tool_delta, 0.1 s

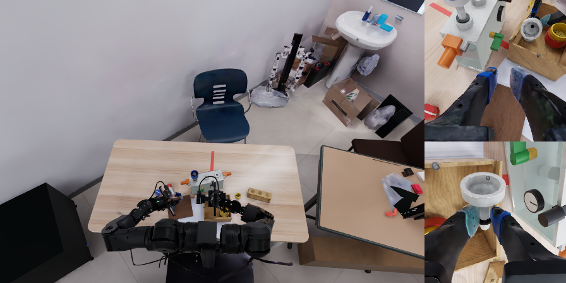R 4 1214 423, -18 92 34, -1 -35 94, 12. L -153 1152 413, 75 47 46, 52 0 -86, 13. Camera 1321, 0 84 54, 100 -1 0

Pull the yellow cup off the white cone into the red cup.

R497493517500500501488 L500500500500500500499
